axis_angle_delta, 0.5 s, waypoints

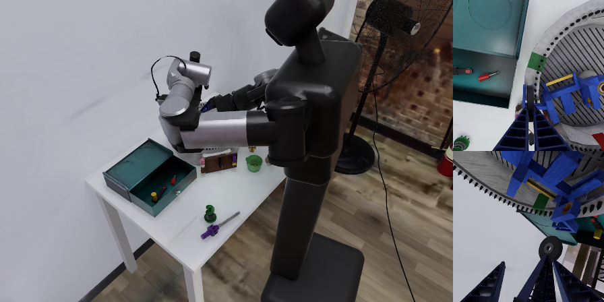R 387 -26 209, 76 33 -56, -61 65 -45, 59. L 422 41 193, 23 -3 -97, 5 -100 4, 8. Camera -151 858 1044, 31 -65 -70, -90 -44 1

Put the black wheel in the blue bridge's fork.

right position: 0.0 0.0 0.0; rotation: -0.55 -0.58 -0.60 0.1; gripper: 5.9
left position: 0.0 0.0 -1.2; rotation: 0.25 -0.49 -0.83 4.6; gripper: 0.0
